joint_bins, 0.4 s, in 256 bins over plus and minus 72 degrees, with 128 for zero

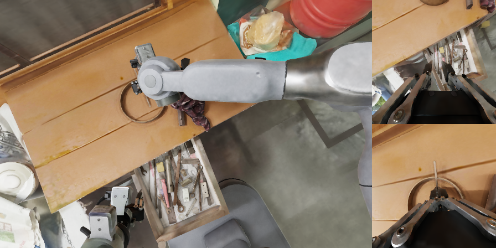R joints -153 -70 103 70 151 -18 48, 658 -3 26, 39 17 -91, -7 -98 -21, 4. L joints -38 -22 81 -135 -127 41 -47, 351 156 95, 30 -21 -93, -51 -86 3, 24. Camera 358 -12 751, 15 -8 -99, -49 -87 0

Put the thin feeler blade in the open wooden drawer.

128 128 128 128 128 128 128 0 122 127 134 130 129 127 130 71
